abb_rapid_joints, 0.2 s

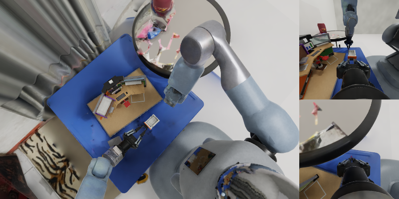R joints 40 80 -134 106 -104 34 -2, 321 -243 11, 4 -27 -96, -99 -14 0, 7. L joints -16 -34 97 -98 -49 -21 26, 312 37 120, -5 -87 -49, -100 5 0, 21. Camera 267 52 1304, 10 -11 -99, -73 -69 0
T_ROB_R: MoveAbsJ [39.9,79.5,-134.0,105.8,-103.6,33.9,-2.5], vmax, fine, tool0;
T_ROB_R: g_MoveTo 7.0;
T_ROB_L: MoveAbsJ [-15.5,-34.3,97.2,-98.3,-48.7,-21.2,25.6], vmax, fine, tool0;
T_ROB_L: g_MoveTo 21.3;

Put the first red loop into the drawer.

T_ROB_R: MoveAbsJ [39.9,79.5,-134.0,105.7,-103.6,33.9,-2.4], vmax, fine, tool0;
T_ROB_R: g_MoveTo 0.0;
T_ROB_L: g_MoveTo 0.0;
